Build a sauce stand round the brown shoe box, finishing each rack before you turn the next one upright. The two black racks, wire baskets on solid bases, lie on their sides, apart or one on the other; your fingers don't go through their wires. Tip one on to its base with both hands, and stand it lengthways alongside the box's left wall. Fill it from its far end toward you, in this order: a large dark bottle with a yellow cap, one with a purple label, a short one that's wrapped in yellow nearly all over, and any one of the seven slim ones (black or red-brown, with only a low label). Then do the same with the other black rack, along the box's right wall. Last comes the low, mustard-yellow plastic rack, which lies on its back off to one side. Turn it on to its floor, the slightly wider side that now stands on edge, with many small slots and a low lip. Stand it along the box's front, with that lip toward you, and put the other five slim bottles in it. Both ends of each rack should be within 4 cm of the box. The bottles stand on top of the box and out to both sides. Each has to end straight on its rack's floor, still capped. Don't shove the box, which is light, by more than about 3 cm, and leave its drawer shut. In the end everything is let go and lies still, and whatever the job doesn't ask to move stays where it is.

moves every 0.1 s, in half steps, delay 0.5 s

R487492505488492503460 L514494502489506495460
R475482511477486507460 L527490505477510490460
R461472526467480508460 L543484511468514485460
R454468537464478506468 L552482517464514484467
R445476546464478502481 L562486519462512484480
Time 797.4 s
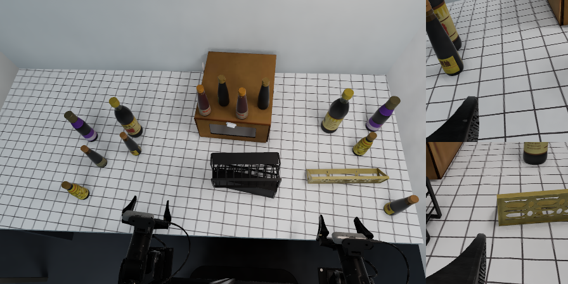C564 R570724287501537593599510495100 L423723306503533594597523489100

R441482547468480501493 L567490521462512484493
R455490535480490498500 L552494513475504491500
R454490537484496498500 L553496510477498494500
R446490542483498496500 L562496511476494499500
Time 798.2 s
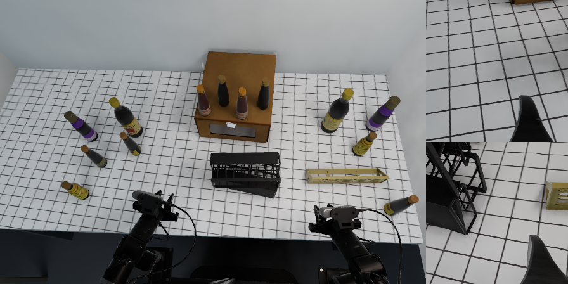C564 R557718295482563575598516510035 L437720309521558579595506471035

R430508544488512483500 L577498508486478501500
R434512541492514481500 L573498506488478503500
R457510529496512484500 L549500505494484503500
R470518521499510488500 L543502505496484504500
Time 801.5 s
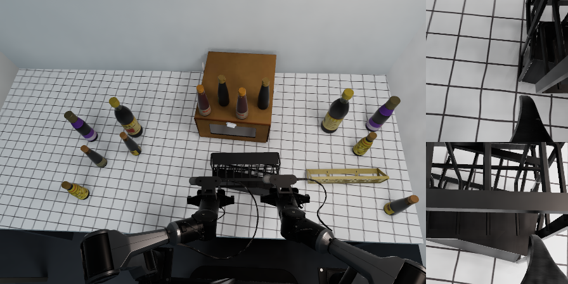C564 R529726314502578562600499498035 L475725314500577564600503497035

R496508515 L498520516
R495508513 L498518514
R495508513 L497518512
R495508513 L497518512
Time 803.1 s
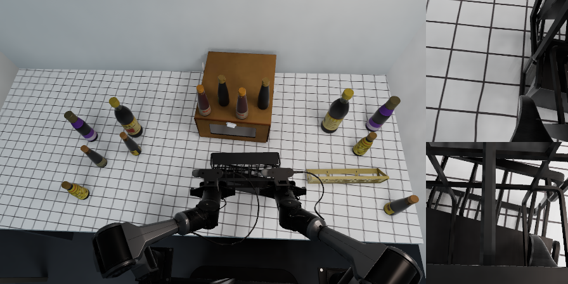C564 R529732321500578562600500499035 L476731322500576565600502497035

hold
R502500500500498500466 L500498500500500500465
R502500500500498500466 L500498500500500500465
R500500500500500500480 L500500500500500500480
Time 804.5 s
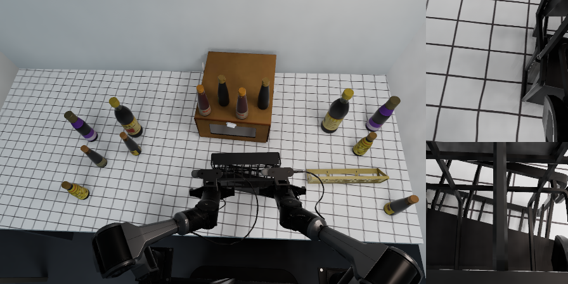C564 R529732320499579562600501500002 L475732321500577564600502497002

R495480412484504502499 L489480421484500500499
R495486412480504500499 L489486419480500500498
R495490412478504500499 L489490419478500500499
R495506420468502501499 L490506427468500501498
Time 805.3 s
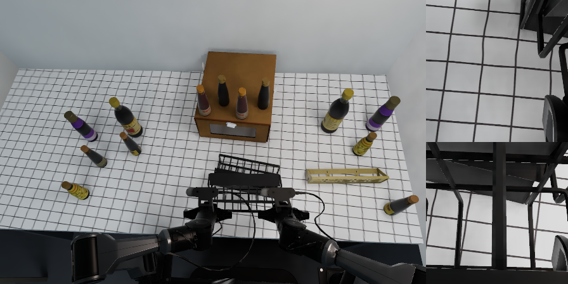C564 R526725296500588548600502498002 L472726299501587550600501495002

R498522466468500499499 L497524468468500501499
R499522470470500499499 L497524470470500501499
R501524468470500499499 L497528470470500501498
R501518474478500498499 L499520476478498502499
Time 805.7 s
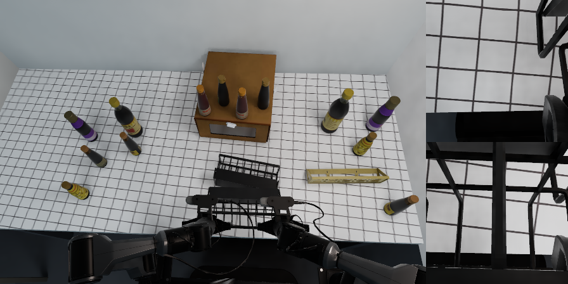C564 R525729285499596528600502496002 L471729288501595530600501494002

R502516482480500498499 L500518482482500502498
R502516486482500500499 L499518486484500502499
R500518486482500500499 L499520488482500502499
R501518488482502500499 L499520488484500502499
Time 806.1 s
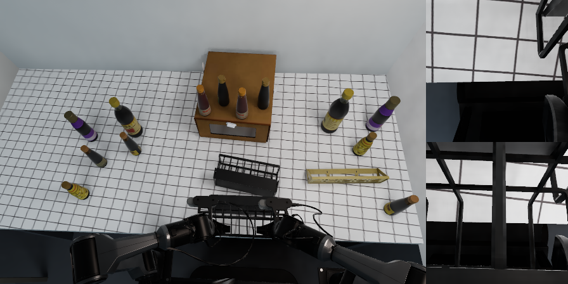C564 R524733280498599511600503495002 L470733283500599513600501493002

R501518488484502500499 L499520490484500502499
R501518488484500500499 L497520490484500502499
R501516488486502500499 L497516490486500501499
R501510490490500499499 L497510492490500501499
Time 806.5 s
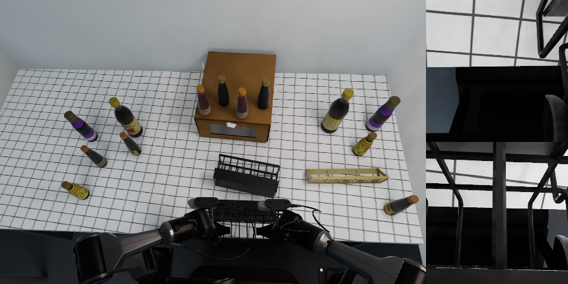C564 R524736278497600501600503495002 L470736280499600503600501493002

R501504492494500501499 L497506494
R501502494 L500502496
R502502496 L500502496
R502502496 L498502496
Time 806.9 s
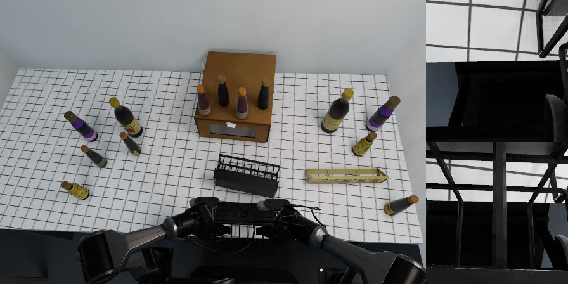C564 R524739277497600493600502495002 L470739279499600495600501493002

R502500496 L498502496
hold
hold
hold
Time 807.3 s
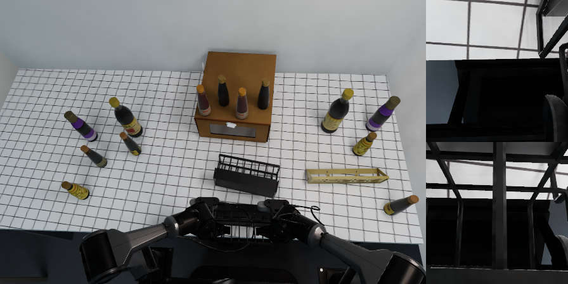C564 R524739276497600491600502494002 L470739279499600493600501492002

hold
R502500498498500498523 L498500500500500502522
R502500500498500498523 L498500500500500502522
R500500500500500498516 L498500500500500502516
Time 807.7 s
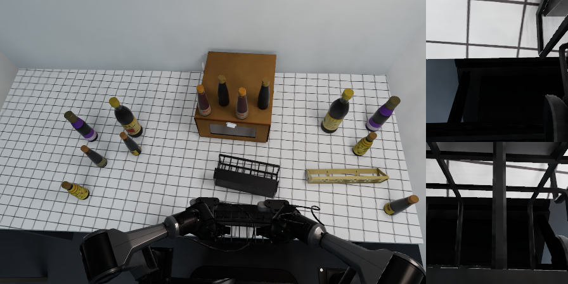C564 R524740276497599490600502495002 L470740279499600492600501492002

hold
hold
hold
hold
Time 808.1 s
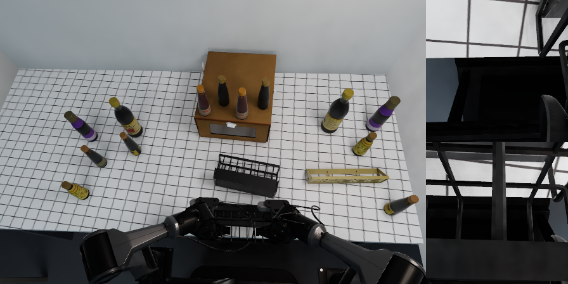C564 R524740276497599489600502495015 L470740279498600492600501492014

R500494520504500500500 L504494520504500500500
R502488538508500499500 L504486538510498499500
R504486556516500500500 L506484556516500498500
R507488566520500498500 L507484566520500498500
R507496568518500498500 L507490570518502498500
R506500570514500499500 L507494570514502497500
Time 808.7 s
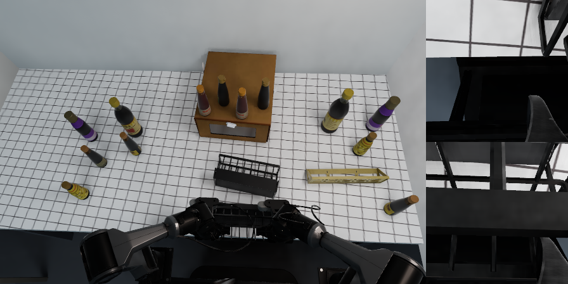C564 R524739276498599489600502495024 L470740279498600492600502492023

R503502566510498501500 L511496565510502495500
R501500562508498501500 L513496561508502495500
R501482548512498503500 L513476547513502495500
R500462534518498502500 L512458533519504494500
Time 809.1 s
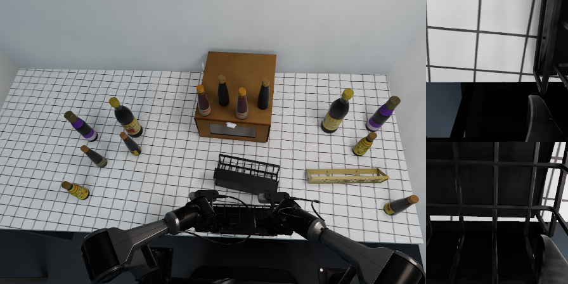C564 R525737284499600496600501494024 L470738287497600499600503494023

R500446518524498501500 L510440517524502495500
R501432506528498501500 L508430503528502495500
R504438498524498501500 L508436497523506493500
R508446495520498502500 L508446495517514492500
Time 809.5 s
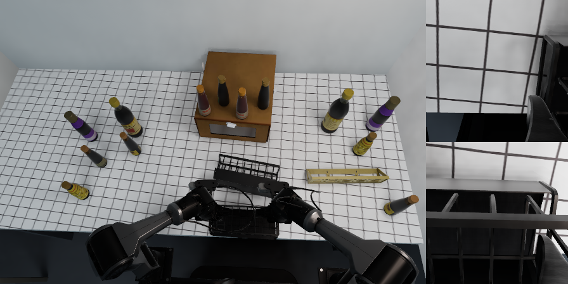C564 R525737292500600500600500493024 L469738296496600503600504494023

R526452499517494506500 L514460499513528489500
R544454501515490508500 L518466500509540489500
R563464505515484510500 L525472503509550487500
R573472506515480510500 L527478505506552485500
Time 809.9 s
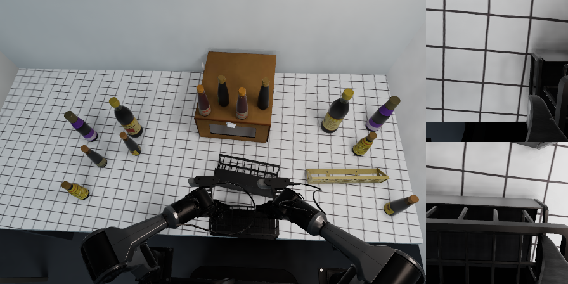C564 R525731295499599511600501495024 L470731298497599514600504493023

R575478506517480510500 L533480507506552481500
R571480508521482512500 L535484508508552481500
R569480509525484509500 L537486508508550481500
R569480509529486507500 L537486510510550479500
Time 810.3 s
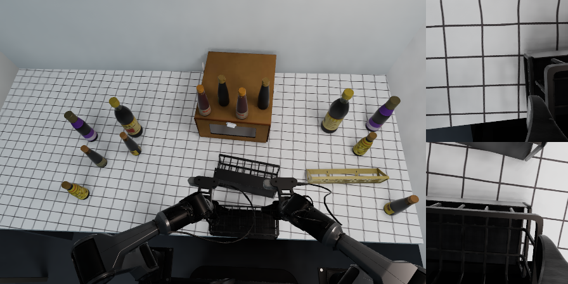C564 R529723295496598520600504498024 L471726297502598520598502479023

R569478507532488501500 L539486512510550479500
R571478504534490498500 L541486512512550477500
R571478502534492494500 L544486513512550477500
R570478500533494490500 L544490513510550479500
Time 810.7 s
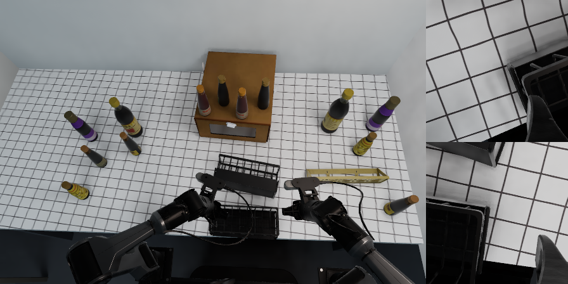C564 R543720295490596526599509507024 L474724298513597519588498452023

R546482501525494493500 L543494511510550481500
R523488504516496496500 L543496511510550483500
R505492506510498499500 L543494511512548483500
R501492506508498499500 L541492512512548481500
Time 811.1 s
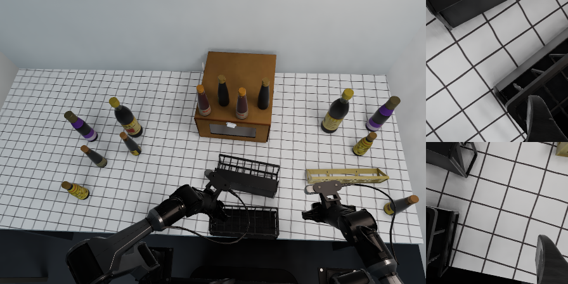C564 R556717295488592538599507513024 L478723300527595517571493430023

R501494506508500501500 L541492512514548480500
R501494506508500501500 L542492514514548480500
R499494506506500501500 L544494513516548480500
R500496504 L544494515518546480500
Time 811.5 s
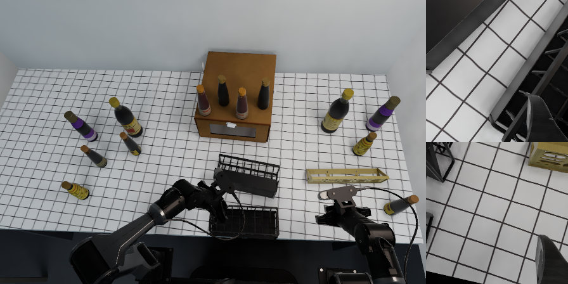C564 R563716294490588546599503516024 L483724301538592510547490412023

L534492512514530484500
L528494513513520487500
L526496513509512489500
L526500513509510491500
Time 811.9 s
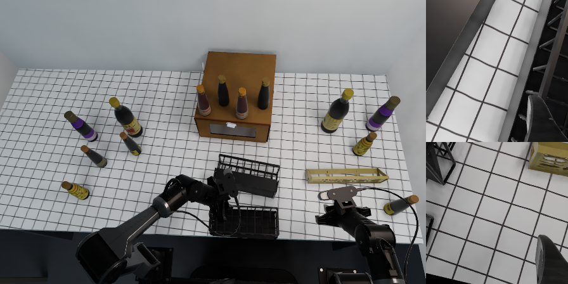C564 R563715294489587548599503517024 L488725301546589502521491403023

L525500511509508491500
L523498512509508491500
L525498511507508489500
L521498508507506491500
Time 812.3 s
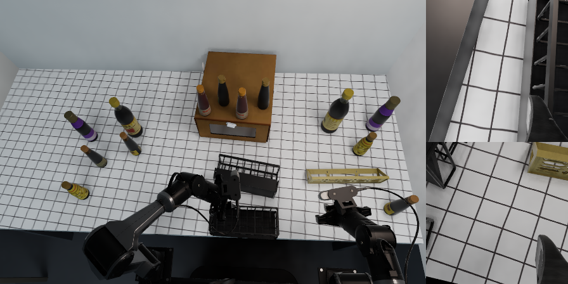C564 R563715295489586549599503517024 L491727302551586497501496400023

L517494508505502491500
L513490509505500493500
L511490507504500496500
L511492505
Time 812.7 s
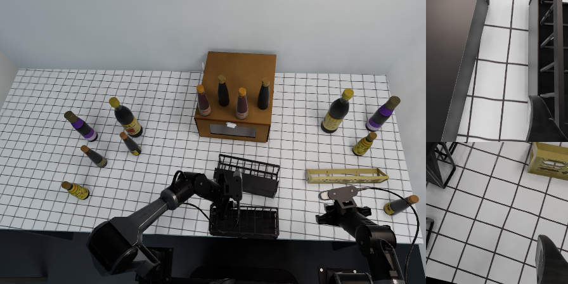C564 R563715295489586549599503517024 L493729303552585496496498400023

L511490505
L509490505
L506492503
L504496502
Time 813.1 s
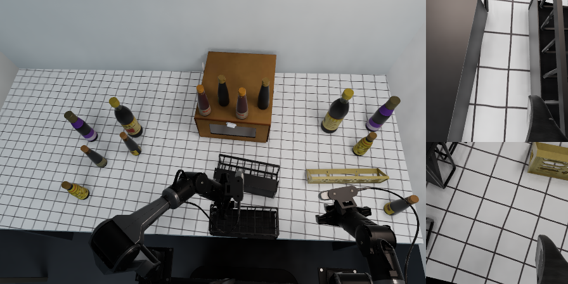C564 R563715295489586549599503517024 L494729303554584496493500400023

L502498500
L502498500
hold
hold
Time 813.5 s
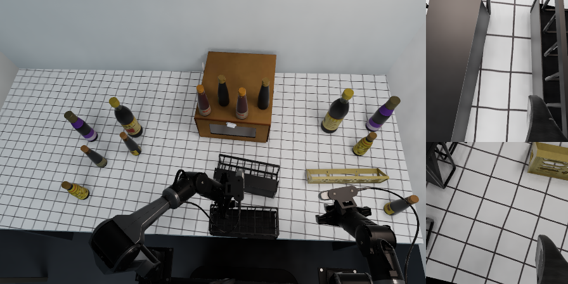C564 R563715295489586549599503517024 L495729304554584497493501400023

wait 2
L505508487
L512518477500500498500
L513530474
L510536481
L507536487
L501528492
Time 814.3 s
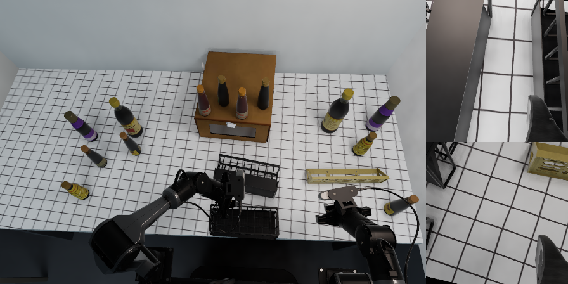C564 R563715295489586549599503517024 L496729304555583497493501400023

L499526494
L500524496
L500528496
L499528494
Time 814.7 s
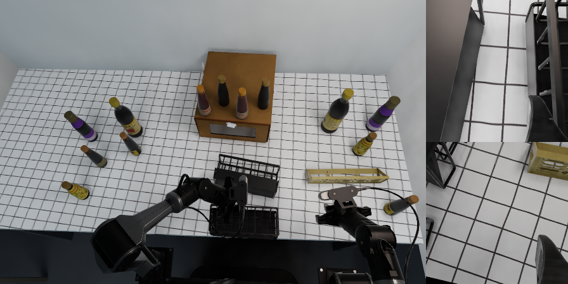C564 R563715295489586549599503517024 L499731301557582498493502400023

L499528494
L497526494
L495520494
L495514494
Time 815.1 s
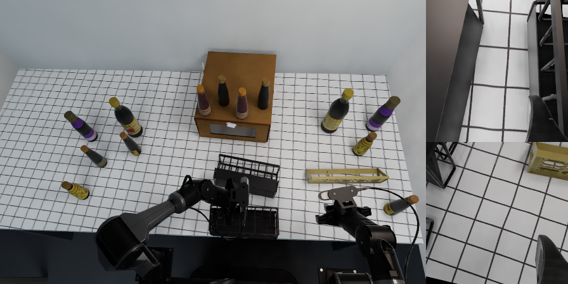C564 R563715295489586549599503517024 L500734301557582498493502400023

L493512495
L493512495
L495510494
L498506496
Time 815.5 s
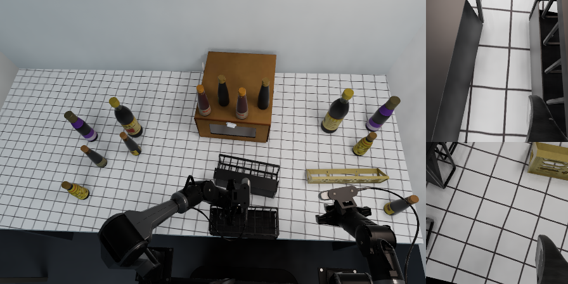C564 R563715295489586549599503517024 L500737301557582498493502400023

hold
hold
L500500500500500500476
L500500500500500500476
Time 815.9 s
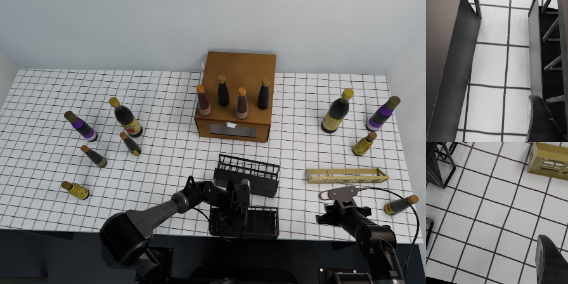C564 R563715295489586549599503517024 L500738300556583498493502400023

L500500500500500500489
hold
hold
hold
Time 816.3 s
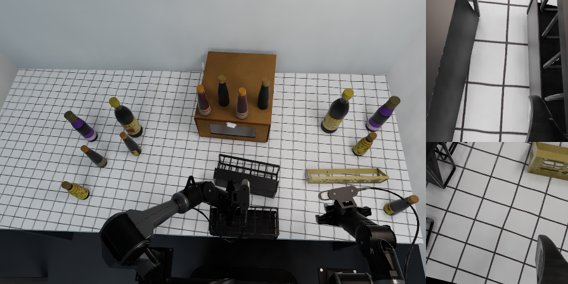C564 R563715295489586549599503517024 L500739300556583497493501400017

L500472500
L498446500
L500450502
L504456502
L506468503
L507472505
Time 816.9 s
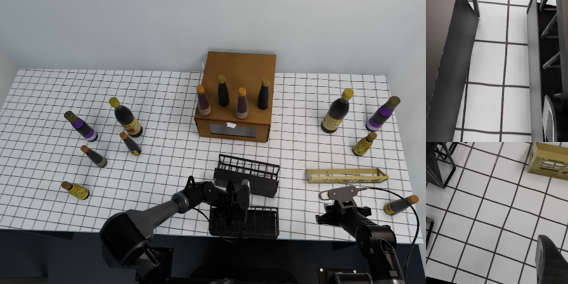C564 R563715295489586549599503517024 L500739300556583497493502400002

L509472505501500494498
L509472505501500494499
L507476505
L504486504
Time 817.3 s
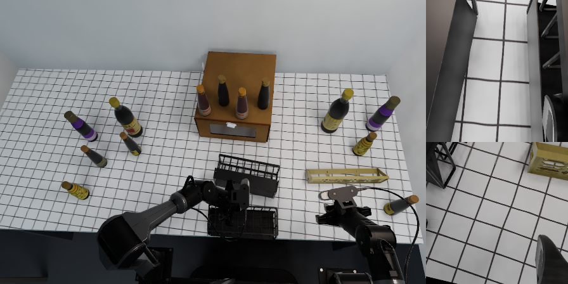C564 R563715295489586549599503517024 L499736300554584497493501400002

L502494502
hold
hold
L485478514500494498498
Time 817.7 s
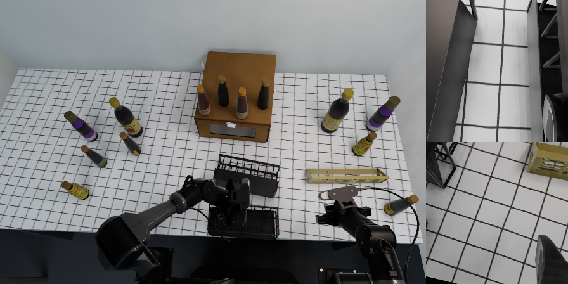C564 R563715295489586549599503517024 L499734300555584497492501400002

L472456523500490498499
L459438531500484498499
L451434533500482498499
L445438532498480500499
L443444532498480502499
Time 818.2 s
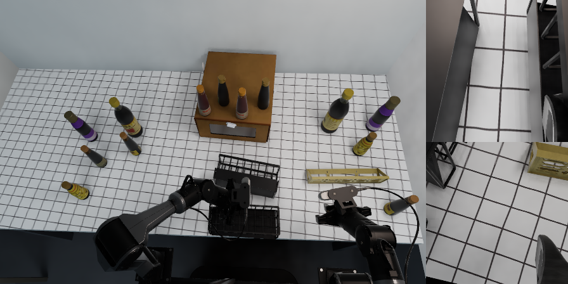C564 R563715295489586549599503517024 L500732300556583497493501400002

L441448532498478504498
L441450532498476504498
L439454535498472504499
L438456539498470504498
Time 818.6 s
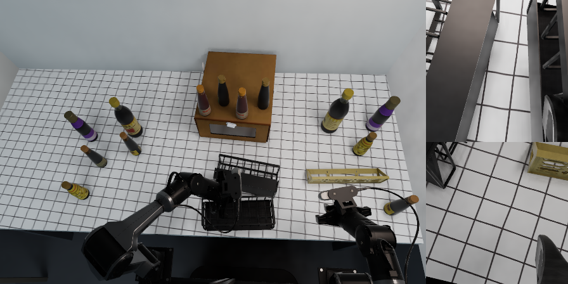C564 R563715295489586549599503517024 L493722305557582502502501400002

L438458541499466506498
L438460543499464506499
L437462547499462506498
L437464549499462506498
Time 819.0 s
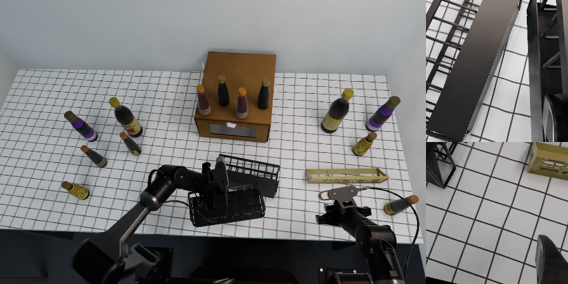C564 R563715295489586549599503517024 L483713310555583508514500401002

L437466553498462504499
L440468555500460504498
L440470559500460504499
L440474561498460504499
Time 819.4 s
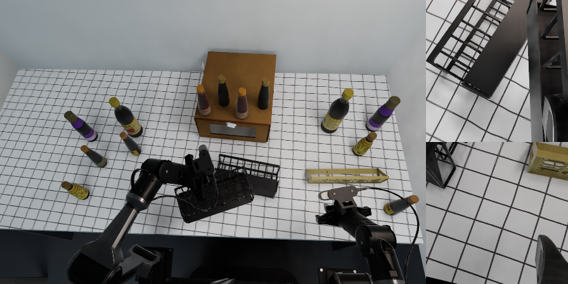C564 R563715295489586549599503517024 L473706317550585517533500405002

L441476565498460504498
L443480567498460502498
L443482570500460502499
L443484572500462502498
